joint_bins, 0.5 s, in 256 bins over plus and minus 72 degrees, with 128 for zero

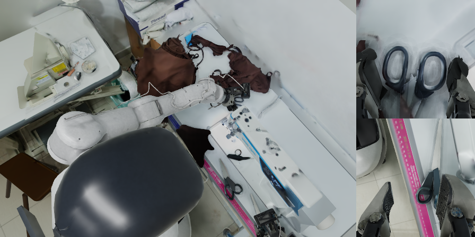R joints -41 -7 33 -105 -29 -51 37, 356 -302 134, 12 52 -84, 97 -24 0, 50. L joints 34 -86 -69 -24 87 -28 -15, 664 157 12, 64 -39 -67, -58 -81 -9, 72. Camera 128 -78 1167, 20 28 -94, 82 -58 0

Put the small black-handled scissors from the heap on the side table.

128 128 128 128 128 128 128 107 137 131 126 110 125 130 134 106
